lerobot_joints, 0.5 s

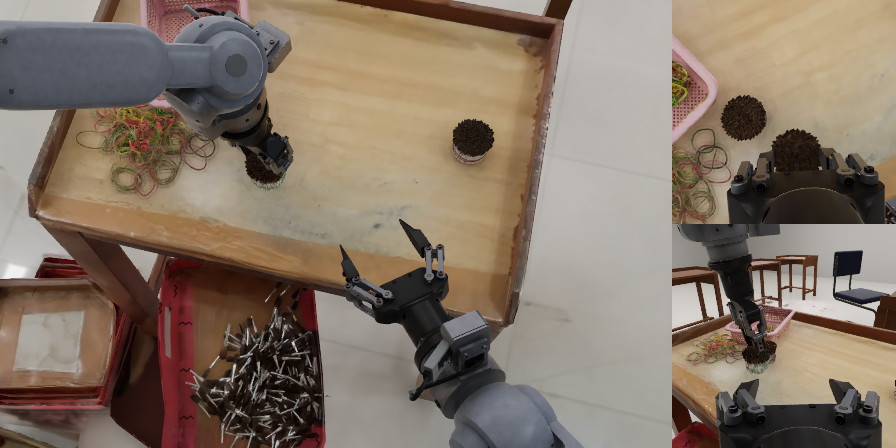R joints -5 48 -63 107 61 -3 9, 464 119 317, 49 80 -34, 85 -52 -1, 80. L joints 143 32 -89 -95 -142 41 -47, 498 308 252, 16 0 -99, -1 -100 -1, 48. Camera 144 -44 1193, 33 22 -92, 56 -83 0
{"right_j1.pos": -5.2, "right_j2.pos": 48.4, "right_j3.pos": -63.5, "right_j4.pos": 107.1, "right_j5.pos": 61.4, "right_j6.pos": -3.0, "right_j7.pos": 8.6, "right_grip.pos": 89, "left_j1.pos": 143.5, "left_j2.pos": 32.5, "left_j3.pos": -89.3, "left_j4.pos": -95.1, "left_j5.pos": -142.0, "left_j6.pos": 41.2, "left_j7.pos": -46.6, "left_grip.pos": 54}

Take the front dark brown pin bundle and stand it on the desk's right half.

{"right_j1.pos": -5.2, "right_j2.pos": 55.3, "right_j3.pos": -63.3, "right_j4.pos": 100.4, "right_j5.pos": 61.5, "right_j6.pos": -3.5, "right_j7.pos": 8.8, "right_grip.pos": 89, "left_j1.pos": 123.2, "left_j2.pos": 47.6, "left_j3.pos": -63.9, "left_j4.pos": -94.9, "left_j5.pos": -131.9, "left_j6.pos": 42.1, "left_j7.pos": -18.7, "left_grip.pos": 46}
